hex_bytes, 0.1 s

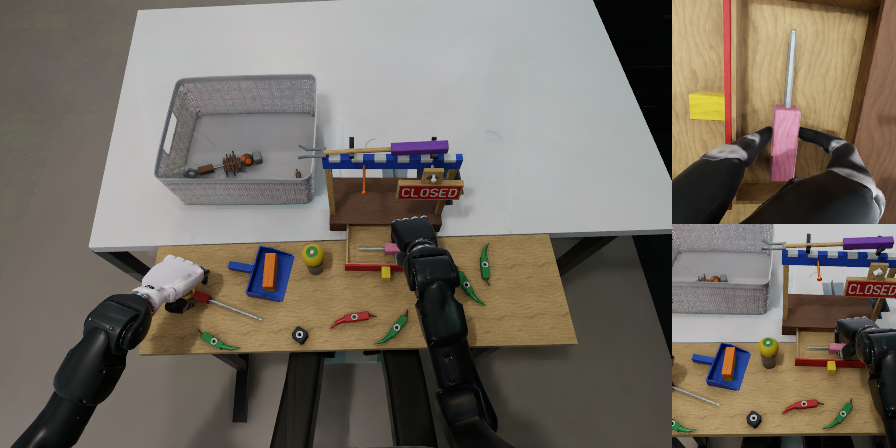R 87 842 365, -17 98 7, -5 -8 100, 19, tips 2 93 166, 2 133 185, -10 96 122, -27 101 119, -48 106 117. L -317 827 270, 0 100 -1, 38 1 93, 42, tips -5 96 166, -3 155 173, 7 109 114, 24 112 115, 42 111 114. Camera 862, -4 89 45, 100 4 0

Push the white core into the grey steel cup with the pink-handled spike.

84A7FC79F7987A3775FFF800800800800800800800800800800800800800800800800800800800800800935800800800800800800800800800800800800800800800
